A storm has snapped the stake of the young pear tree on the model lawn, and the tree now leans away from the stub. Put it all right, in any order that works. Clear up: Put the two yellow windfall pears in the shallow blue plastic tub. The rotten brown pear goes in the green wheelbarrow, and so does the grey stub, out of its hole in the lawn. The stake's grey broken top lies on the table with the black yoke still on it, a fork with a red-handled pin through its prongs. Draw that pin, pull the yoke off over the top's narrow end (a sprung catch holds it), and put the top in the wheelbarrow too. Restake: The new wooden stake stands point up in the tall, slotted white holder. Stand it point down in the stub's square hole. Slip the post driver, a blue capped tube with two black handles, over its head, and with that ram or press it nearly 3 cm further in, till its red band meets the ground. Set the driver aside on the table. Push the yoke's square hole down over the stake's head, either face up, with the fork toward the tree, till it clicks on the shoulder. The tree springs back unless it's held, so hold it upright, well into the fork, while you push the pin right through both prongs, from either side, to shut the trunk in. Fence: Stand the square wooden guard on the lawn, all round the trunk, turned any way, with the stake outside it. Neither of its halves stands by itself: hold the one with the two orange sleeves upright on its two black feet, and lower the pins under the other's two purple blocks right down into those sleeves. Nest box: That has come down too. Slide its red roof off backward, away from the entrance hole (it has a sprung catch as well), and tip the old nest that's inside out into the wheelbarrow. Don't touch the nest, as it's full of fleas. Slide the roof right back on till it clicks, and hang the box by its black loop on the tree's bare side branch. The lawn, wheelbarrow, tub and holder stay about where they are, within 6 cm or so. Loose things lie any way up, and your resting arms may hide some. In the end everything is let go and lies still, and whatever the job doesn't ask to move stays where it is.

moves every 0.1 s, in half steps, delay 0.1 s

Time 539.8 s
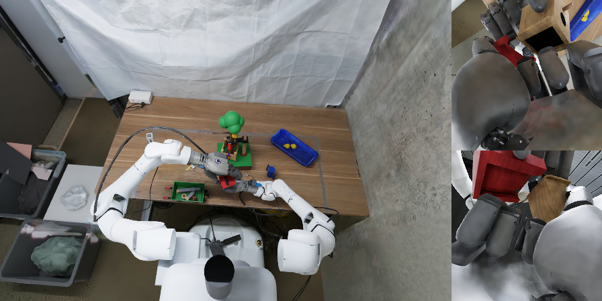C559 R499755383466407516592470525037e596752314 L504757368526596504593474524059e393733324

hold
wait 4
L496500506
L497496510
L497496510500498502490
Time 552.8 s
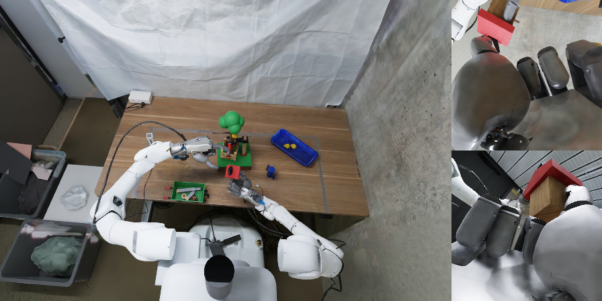C559 R514755376474404504591474469037e601757288 L499742383577555468559457568066e392736319

R508502494 L509540481477480479500
L509540481477480479500
L509538483479480481500
L507524486487488487500
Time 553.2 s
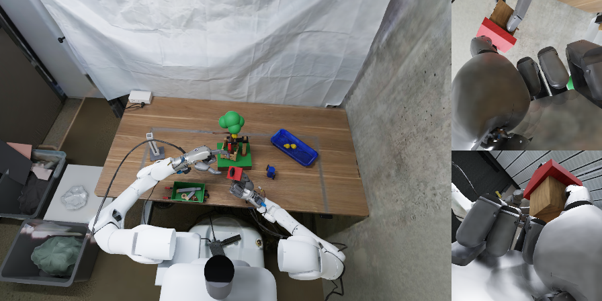C559 R516756375473404504590474466037e602757285 L500748380589538473542460582066e391741309

L505520488489490489500
L504516494489490489500
L506520492489490491500
L506516492491490490500
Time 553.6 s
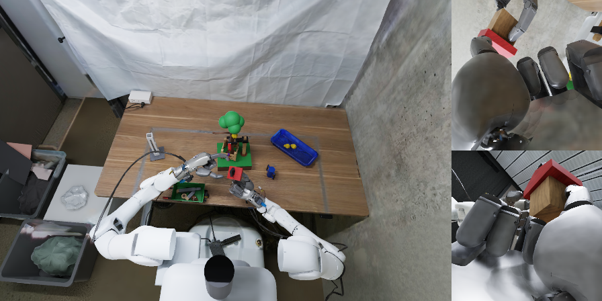C559 R516756375473404504590474466037e602757285 L501752379593529478532463587066e392745302

L504508494494494494500
L504510494494496494500
L504510496494494492500
L506516494491492490500
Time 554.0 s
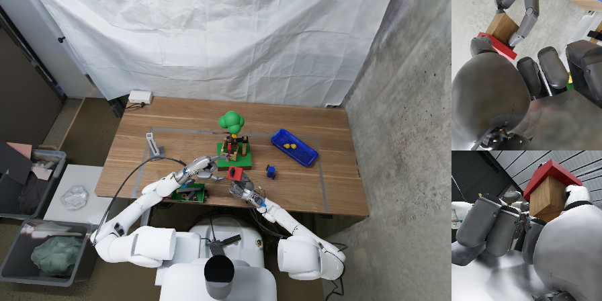C559 R516756375473404504590474466037e602757285 L502754378595523481526466590066e393747299

L504512496494494494500
L502508498
hold
hold
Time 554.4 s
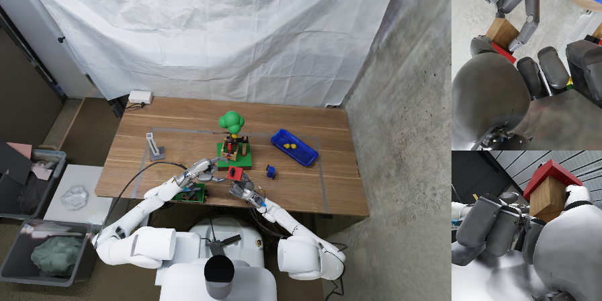C559 R516756375473404504590474466037e602757285 L502756377597520483522468592066e394749296

hold
L512502497
L524504495
L530504492502500500500
L528504492
